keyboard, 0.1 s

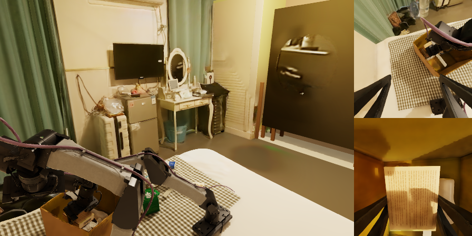R -422 695 737, -38 92 10, 48 11 87, 74. L -414 410 530, -40 76 51, 86 13 49, 90. Camera 772, 0 32 95, 100 0 0

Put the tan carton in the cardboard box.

R> x1
